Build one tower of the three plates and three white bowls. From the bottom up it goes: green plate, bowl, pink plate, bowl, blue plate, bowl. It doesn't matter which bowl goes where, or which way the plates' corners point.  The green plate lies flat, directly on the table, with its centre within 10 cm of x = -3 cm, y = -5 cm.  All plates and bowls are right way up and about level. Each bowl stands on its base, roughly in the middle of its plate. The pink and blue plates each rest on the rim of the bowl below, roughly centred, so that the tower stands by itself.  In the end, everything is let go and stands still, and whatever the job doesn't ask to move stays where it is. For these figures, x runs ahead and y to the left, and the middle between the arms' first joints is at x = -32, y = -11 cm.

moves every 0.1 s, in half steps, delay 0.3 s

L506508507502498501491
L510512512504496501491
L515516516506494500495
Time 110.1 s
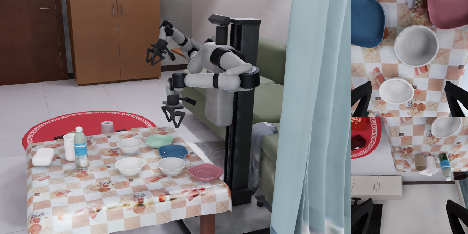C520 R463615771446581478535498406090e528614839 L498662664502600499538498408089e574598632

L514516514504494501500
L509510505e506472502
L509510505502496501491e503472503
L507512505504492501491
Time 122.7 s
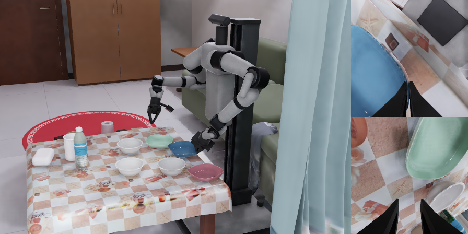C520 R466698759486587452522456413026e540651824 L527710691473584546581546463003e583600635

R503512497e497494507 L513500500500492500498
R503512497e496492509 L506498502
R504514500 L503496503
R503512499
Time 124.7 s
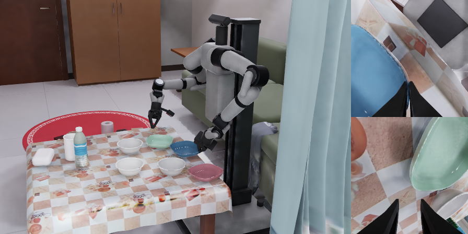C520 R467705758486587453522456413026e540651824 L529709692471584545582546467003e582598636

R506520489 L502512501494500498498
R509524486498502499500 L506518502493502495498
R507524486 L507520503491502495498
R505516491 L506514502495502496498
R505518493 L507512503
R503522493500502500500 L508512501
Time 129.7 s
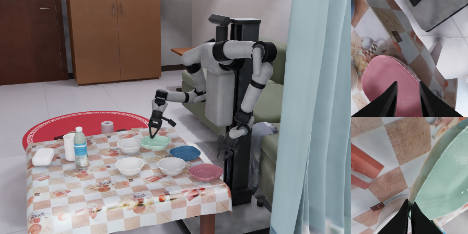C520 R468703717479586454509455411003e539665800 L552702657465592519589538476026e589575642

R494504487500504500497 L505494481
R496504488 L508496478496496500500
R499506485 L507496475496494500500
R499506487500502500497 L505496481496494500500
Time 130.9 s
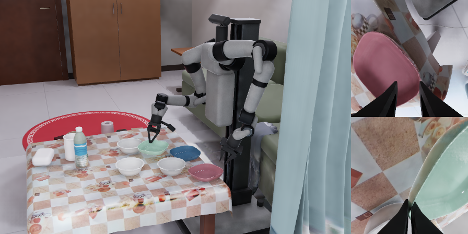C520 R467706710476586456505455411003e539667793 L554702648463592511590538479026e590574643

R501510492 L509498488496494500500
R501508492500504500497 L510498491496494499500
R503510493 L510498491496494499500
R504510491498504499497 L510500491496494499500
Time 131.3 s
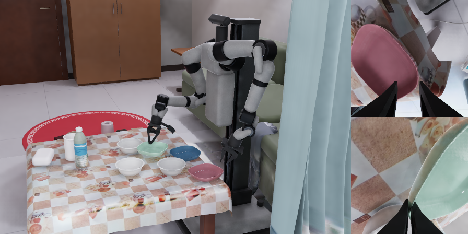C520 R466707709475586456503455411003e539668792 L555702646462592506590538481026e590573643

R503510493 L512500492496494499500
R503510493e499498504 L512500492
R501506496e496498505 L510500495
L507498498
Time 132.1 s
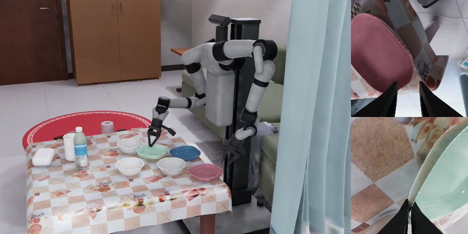C520 R467710707474586456500455411003e540668791 L556702643462593502591537483026e590573643

L504500500
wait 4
R503514499504502500497
R505528498509502499497
R508530496507500498498
R501520498
R497512497
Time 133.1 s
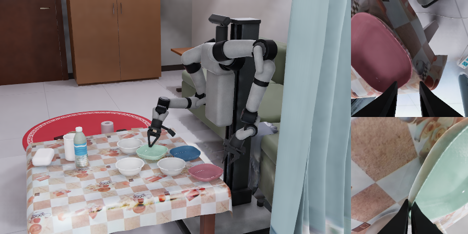C520 R467713707474588459500458409003e540668791 L556702643463593501591537483026e590573643

R499510497
R501504496498500499514
R501502496498500499514
R501502498500500500511
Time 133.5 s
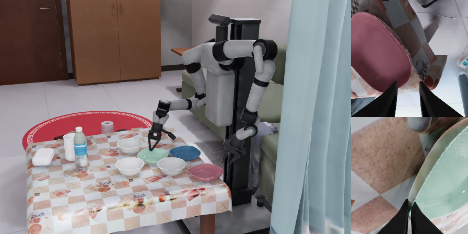C520 R467716707474588460500459409003e540668791 L556702643463593501591537483026e590573643

hold
R502486507
R502470511
R500458511499502497500
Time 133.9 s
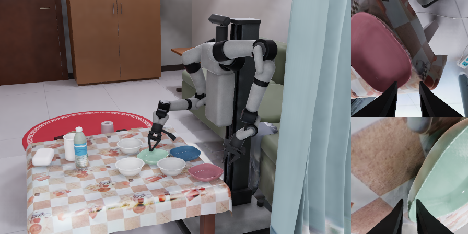C520 R467716707474588460500459409016e539668791 L556702643463593501591537483026e590573643

R499464515501504496500
R496466494500506494518e491500496
R491462478498508493518e484502481
R482458457498510493510
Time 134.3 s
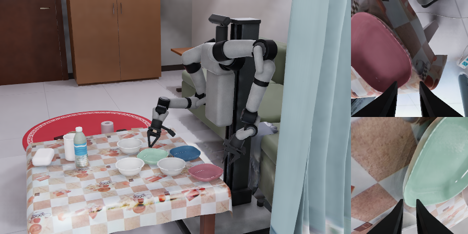C520 R467709708474588460498458409016e539668791 L556702643463593501591537483026e590573643

R481460444496510492500
R481466435496510492500
R479472437496510492500
R480476435497510490500
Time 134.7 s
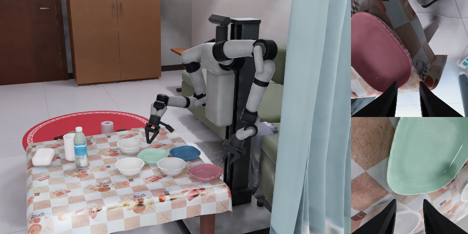C520 R464702702475589461491458410033e536668785 L556702643463593501591537483026e590573643

R474482439501510492500
R476486438500510494500
R479490441498508495500
R488496459500506496500e476492472
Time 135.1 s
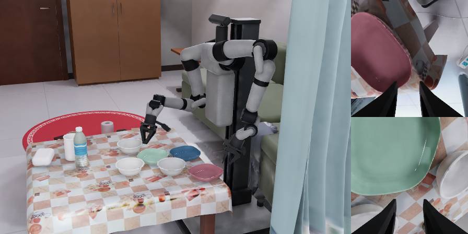C520 R460698689478589461483457411033e531668775 L556702643463593501591537483026e590573643

R489500468500506496500e480492480
R489502472500508496500
R493504478500506496500
R495500479498506495500
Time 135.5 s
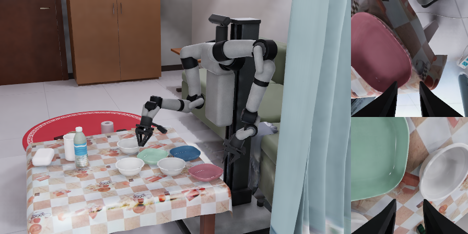C520 R457698680479590462477457413033e526666767 L556702643463593501591537483026e590573643

R494502481498508493500
R498502489498506495500
R497500490500506496500
R497504490500506496500
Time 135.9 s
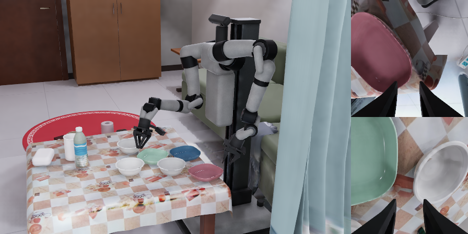C520 R456699676481591462470458414033e525665763 L556702643463593501591537483026e590573643

R498506489500506496500
R499506491500506496500
R498506489498506495500
R499506487498504495500
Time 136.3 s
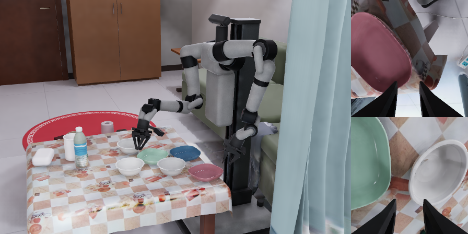C520 R455700675482591463466458416033e525665761 L556702643463593501591537483026e590573643

R498504493
hold
hold
hold
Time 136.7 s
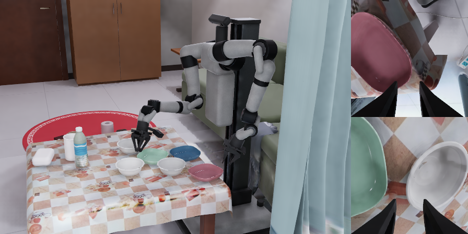C520 R455701673484591462463459417033e524664759 L556702643463593501591537483026e590573643

hold
R494522493
R488544487
R489554485
R489546485
R490530486
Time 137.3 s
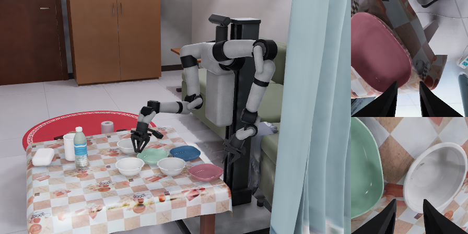C520 R454705671484591462463458417033e523664758 L556702643463593501591537483026e590573643

R490520492
R494510498499502502467
R496504500500502500467
R500502500500500500482
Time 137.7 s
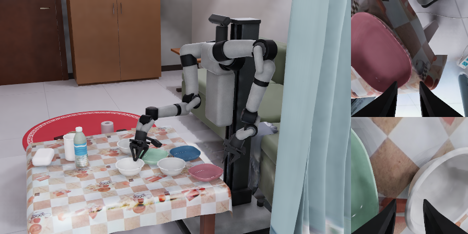C520 R453712668484591462463459417033e521663756 L556702643463593501591537483026e590573643

R502502501500500500493
R502502501500500500493
R502502501500500500493
R503484503
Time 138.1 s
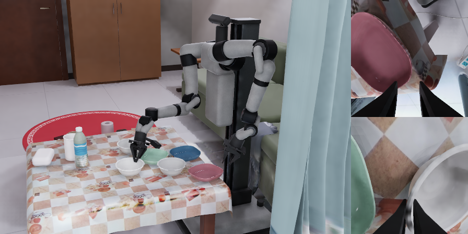C520 R452712668483591462463458417008e521662756 L556702643463593501591537483026e590573643

R504468508
R512452519503496499493
R525448524501490498493
R535458539501488498493
R539470551501490498493
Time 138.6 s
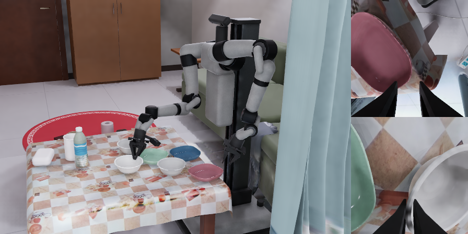C520 R452706670482591462462458417008e522663757 L556702643463593501591537483026e590573643

R545486557501490496493
R543494561501490496493
R542504565503492499493
R541508567503492499493e523510570
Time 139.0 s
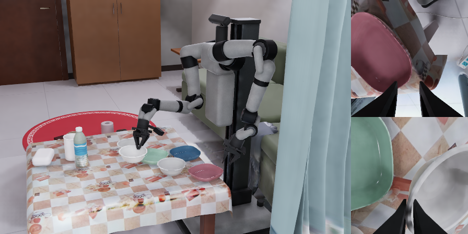C520 R458698678484591460468457415008e527666764 L556702643463593501591537483026e590573643

R543514561501490496493e519506573
R534518558503492497493
R525514541
R526510529501492498493
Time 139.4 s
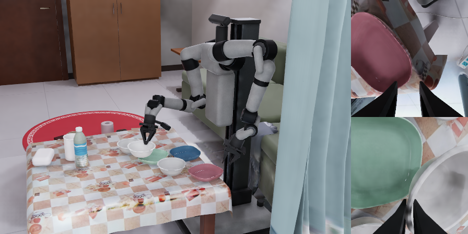C520 R465698690487591460473458413008e532668774 L556702643463593501591537483026e590573643

R520508527501492498493e497494544
R512506519e489494541
R510502514500494500493
R512494507497490501493
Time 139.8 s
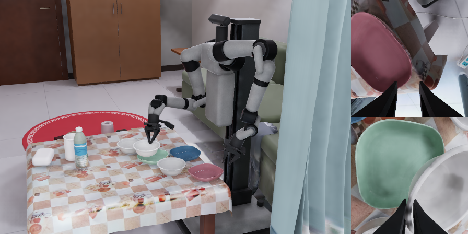C520 R470701697490591460476459412008e534668782 L556702643463593501591537483026e590573643

R509496505497492501493
R505500508
R505498508498494499493e483490528
R507498509498494499493e479488533
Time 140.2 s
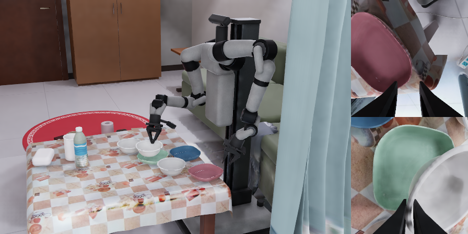C520 R471702699491592461480460411008e532667788 L556702643463593501591537483026e590573643

R507500511500494500493
R512498507498494499493
R512494507498492499493
R509496504
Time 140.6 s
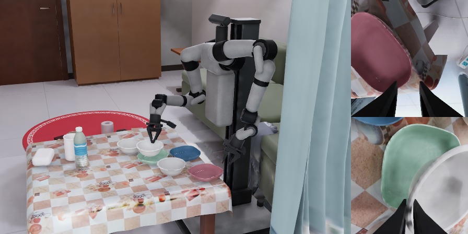C520 R471703702492592461482460410008e530666792 L556702643463593501591537483026e590573643

R504498501e491494512
Re493496508
R503496499
R506496496
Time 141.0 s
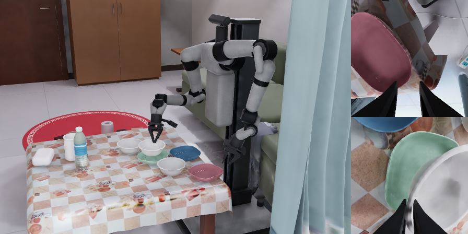C520 R473702703493591460485460410008e530665794 L556702643463593501591537483026e590573643

R506496496
R503496497
hold
hold
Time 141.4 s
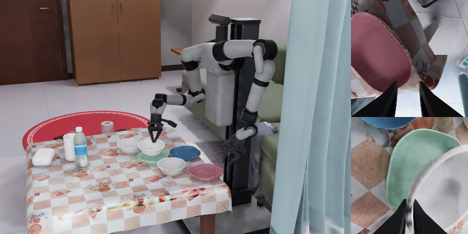C520 R473702703493591460485459410008e529665795 L556702643463593501591537483026e590573643

hold
hold
hold
R503510499 L497510501499500502500
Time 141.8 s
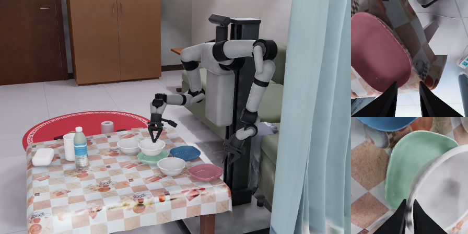C520 R473702703493591460485459410008e529665795 L556702643463593501591537483026e590574643

R504522500497500501493 L494522500500500504500
R504530500496502500493 L490530498
R505538504 L484532503503502503500
R504526506500502500493 L483518500
R500520504 L487518501
R498522506 L484524503500500504500
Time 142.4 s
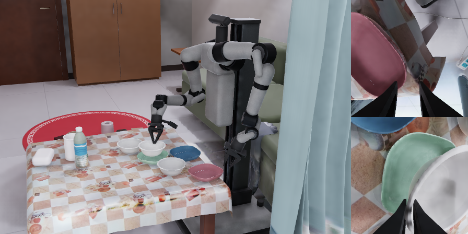C520 R473705702493590457485456412008e530665795 L556706643462592502591538484026e589577641

R496526505 L480530501
R498522506 L482522502502502505500
R498518506 L486518503
R498518506 L487518501
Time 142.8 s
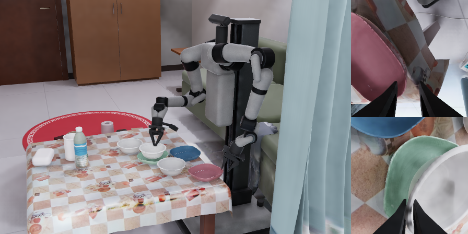C520 R474708702493589456485455412008e531665795 L555710643460592502590539483026e587582639

R498518506500500500514 L488512504502500501474
R499512504500500500512 L489506502500500500474
R496508505502500501510 L494502498500500500487
R496508505 L496502500
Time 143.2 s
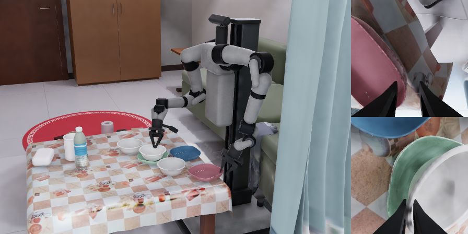C520 R474710702493589455485455412009e531665795 L553713643459591504590541483014e586585638

R498498512 L494502500
R500488517 L494502500
R499478519 L496500500
R500486513
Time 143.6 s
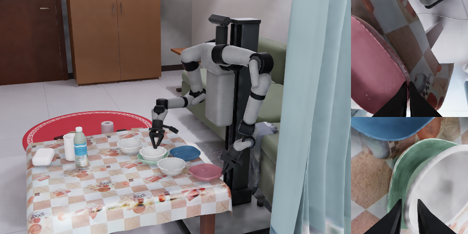C520 R474710702493589455486455412019e531665795 L553713643459591503590541483003e586586638

R499482519 L500482500
R498472529503504499500 L500462500
R489474528503506499514 L499456504
R486490525503506499514e492492521 L501462503
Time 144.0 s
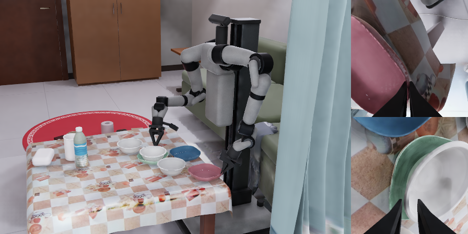C520 R474706704493589455486455412019e532665797 L552713643459591504590541483003e586584639

R485496524503506499509e490490520 L501470509
R480494525 L498470510
R478490518 L500472506
R480492518502504501500 L496476511
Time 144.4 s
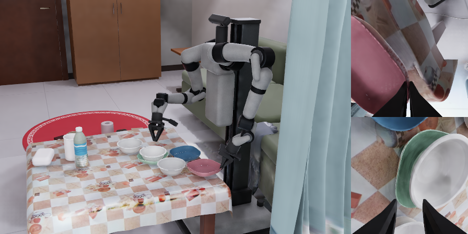C520 R473703709493590457483456412032e531664801 L551706644458591503590542484003e588579640

R479494522502506501500 L493480514
R476496525502506501500 L487480519
R475498527 L485480516502500501498
R477498521502504501500 L489482513
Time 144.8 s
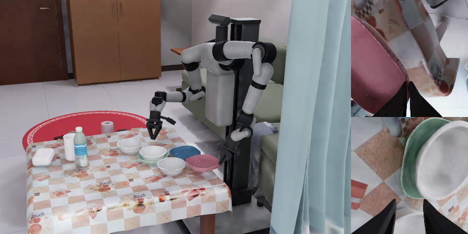C520 R469701712491590457481456412033e530662803 L549702645459591504590541484003e589575642

R475498521502506501500 L488486515
R477500521 L484488520
R473502526503504499500 L482488521
R473502526502504501500 L482488519
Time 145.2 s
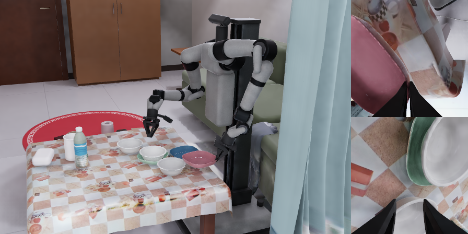C520 R465700715489590457479456413033e529662805 L545699647458591504589542484003e590573643

R477500521502504501500 L484488515
R477502521500504500500 L482490515
R476500523500506500500 L482494515
R474500524 L478494518
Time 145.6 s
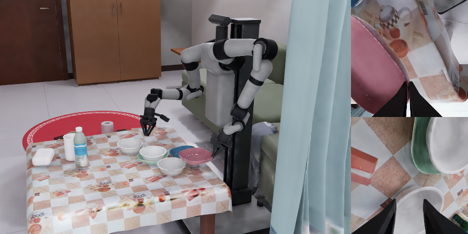C520 R461700720488590458476456413033e527661806 L541697652458591505589542484003e590572643

R477500521501504498500e486490510 L476494519501498503498
R475502521 L475494521
R476500519502504501500 L476496519
R481500516502506501500 L474496522
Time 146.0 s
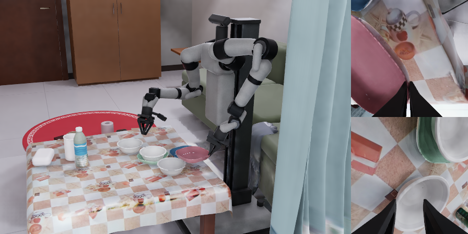C520 R457700724488590458474457414033e526660807 L537695654458591504589542484003e590572643

R484502513500506500500 L473496522
R486502514 L473496520
R486504514500506500500 L474496518
R487502512 L471496519
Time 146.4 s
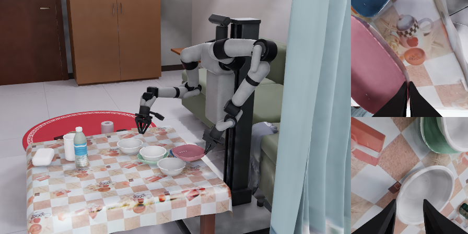C520 R454699726487590459473457414033e525659808 L532695657458591505589542485003e590574643

R488502510500506500500 L470496519
R489502511503506499500 L468496518
R490502509503506499500 L470496519
R490502509 L470496519
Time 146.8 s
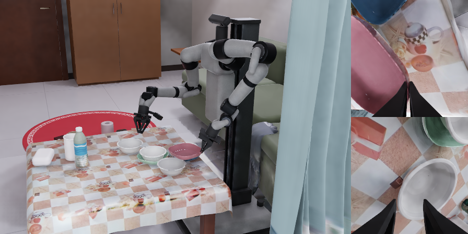C520 R452699728486590459471457415033e525659808 L528695661458591505590542485003e589576641

R491504512500506500500 L470496519
R489504513502506501500 L470496519501500503498
R490504509503506499500 L470496519
R493504508501506498500 L470498519
